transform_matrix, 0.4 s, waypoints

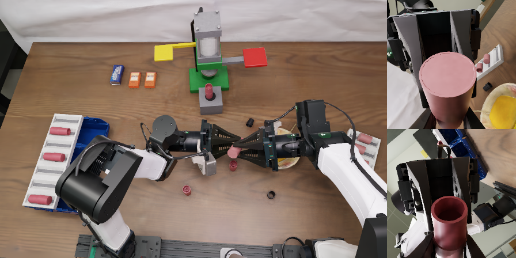R 238 -51 208, -3 97 -23, -60 -20 -78, 25. L 264 -45 190, 0 -100 1, -54 -1 -84, 22. Camera -6 -4 856, 41 10 -90, 6 -100 -8
right matrix: 0.802 -0.597 -0.027 0.238 -0.117 -0.201 0.973 -0.051 -0.586 -0.777 -0.231 0.208; gripper: 0.025
left matrix: -0.844 -0.537 0.001 0.264 0.005 -0.010 -1.000 -0.045 0.537 -0.844 0.011 0.190; gripper: 0.022

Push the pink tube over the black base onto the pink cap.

right matrix: 0.798 -0.602 -0.031 0.239 -0.115 -0.202 0.973 -0.051 -0.592 -0.772 -0.230 0.205; gripper: 0.019
left matrix: -0.839 -0.544 0.004 0.260 0.000 -0.007 -1.000 -0.043 0.544 -0.839 0.006 0.190; gripper: 0.016
